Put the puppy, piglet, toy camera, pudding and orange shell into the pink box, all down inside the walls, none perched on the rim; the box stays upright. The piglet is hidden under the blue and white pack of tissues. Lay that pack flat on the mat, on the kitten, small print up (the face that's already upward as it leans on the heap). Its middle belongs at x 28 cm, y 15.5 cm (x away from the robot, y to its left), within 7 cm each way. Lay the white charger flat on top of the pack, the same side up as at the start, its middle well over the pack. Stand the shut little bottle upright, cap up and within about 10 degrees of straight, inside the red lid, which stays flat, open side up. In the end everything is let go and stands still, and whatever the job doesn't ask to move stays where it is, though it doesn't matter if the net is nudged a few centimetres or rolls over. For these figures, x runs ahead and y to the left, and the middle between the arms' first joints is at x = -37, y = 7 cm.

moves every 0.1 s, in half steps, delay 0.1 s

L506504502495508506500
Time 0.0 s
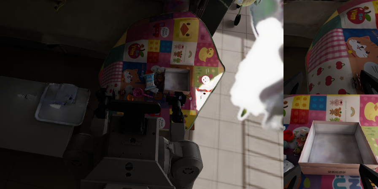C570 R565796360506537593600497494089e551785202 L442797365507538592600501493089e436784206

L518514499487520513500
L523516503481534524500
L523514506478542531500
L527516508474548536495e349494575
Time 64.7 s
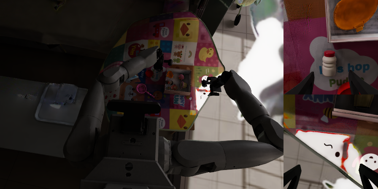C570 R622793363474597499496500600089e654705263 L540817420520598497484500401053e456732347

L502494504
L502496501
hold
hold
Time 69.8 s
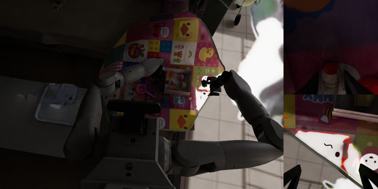C570 R622793363474597499496500600089e654705263 L533825398499599488401501516038e448740344

L501500498538500494500
L491500505549498493500e430530483
L488500503552500492500e427540473
L491510493549498490500
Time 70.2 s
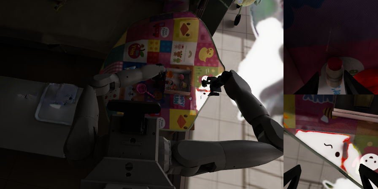C570 R622793363474597499496500600089e654705263 L535823400503598518401500517038e440742343

L493512489547500491500
L496504492547500491500
L498498499536500493500e472540468
L498498499525500494500e482544465
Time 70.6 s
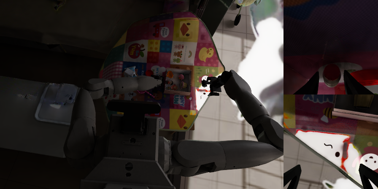C570 R622793363474597499496500600089e654705263 L534824399508586550401500517038e431748339

L497506495511498496500
L493516487
hold
L499494504
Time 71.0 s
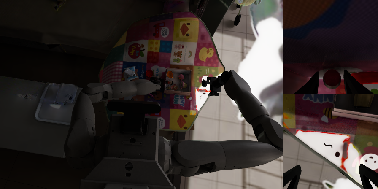C570 R622793363474597499496500600089e654705263 L534826398510582556401500517038e429753335

L498494506
L499494504
L498498503
hold
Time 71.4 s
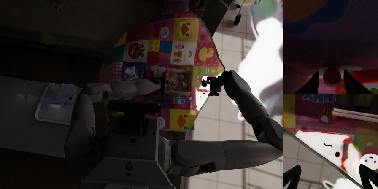C570 R622793363474597499496500600089e654705263 L534825398510582557401501517038e429753335

hold
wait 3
L500500500500500500462
L500500500500500500462
L500500500500500500476
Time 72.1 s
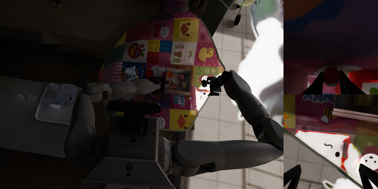C570 R622793363474597499496500600089e654705263 L534825398510582557401501517024e428753335

L500500500500500500478
L501500498500500500478
L500500500500500500478
L500476500
L500450500
L500428503
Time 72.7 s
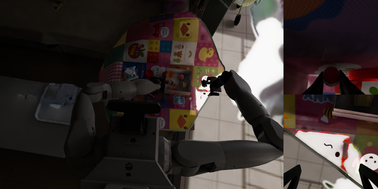C570 R622793363474597499496500600089e654705263 L534823398510582557401501516023e428752335

L501418506e485488506
L500450503e492498501
L500488497
L496516489
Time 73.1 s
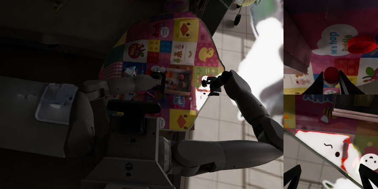C570 R622793363474597499496500600089e654705263 L534808400511581558401502515023e426749337

L497516490
L500506497
L498504499
hold
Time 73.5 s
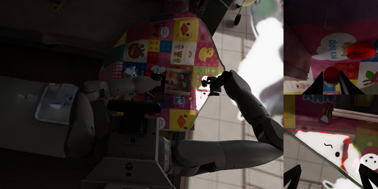C570 R622793363474597499496500600089e654705263 L534811398510581557401501516023e426750336

hold
L496500502491490493490
L491500505483482486490
L484498513472470478490
L476504514467464474490
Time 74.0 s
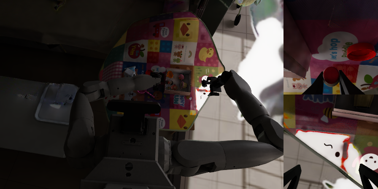C570 R622793363474597499496500600089e654705263 L534809399512585551401509508023e426751336

L472506516465462473490
L473508512465462473490
L476508511464462472490
L477508510463462473490
